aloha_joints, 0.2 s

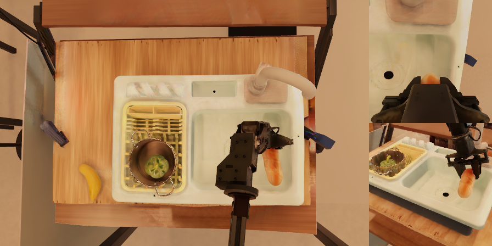R joints -6 14 4 -23 69 -1, 350 -102 79, 1 -37 -93, 5 -93 37, 28. Camera 348 4 769, 6 9 -99, 2 -100 -8
[-0.113, 0.246, 0.061, -0.408, 1.204, -0.025, 0.50]

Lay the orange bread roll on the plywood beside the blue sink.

[-0.106, 0.224, 0.063, -0.387, 1.202, -0.043, 0.33]
